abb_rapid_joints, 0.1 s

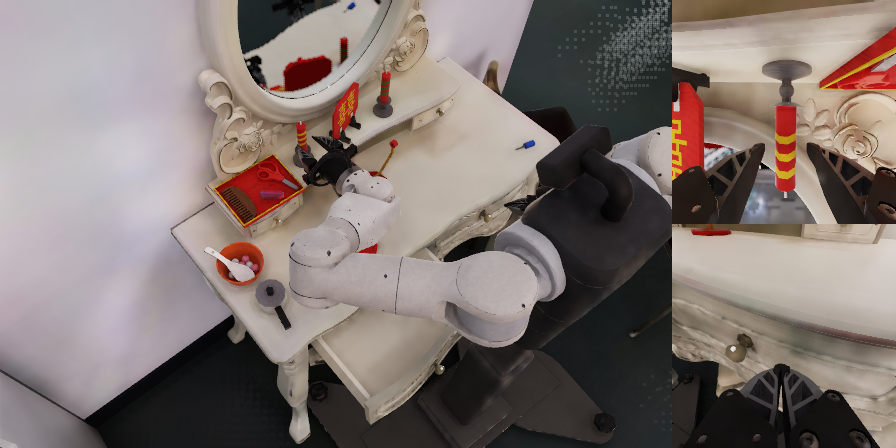R joints 29 41 -90 -109 32 -15 -2, 229 -280 73, 79 29 -54, 34 -94 0, 0. L joints 7 -52 29 -100 94 28 -63, 593 116 309, 99 0 -16, 0 100 -1, 44. Camera -124 614 1357, 41 -33 -85, -63 -77 0
T_ROB_R: MoveAbsJ [29.0,41.0,-89.9,-109.4,31.5,-14.8,-2.0], vmax, fine, tool0;
T_ROB_R: g_MoveTo 0.0;
T_ROB_L: MoveAbsJ [7.3,-52.4,28.7,-99.9,94.4,27.6,-62.9], vmax, fine, tool0;
T_ROB_L: g_MoveTo 44.0;

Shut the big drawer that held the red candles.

T_ROB_L: MoveAbsJ [6.4,-50.8,29.2,-103.8,95.7,27.3,-65.2], vmax, fine, tool0;
T_ROB_L: g_MoveTo 45.3;
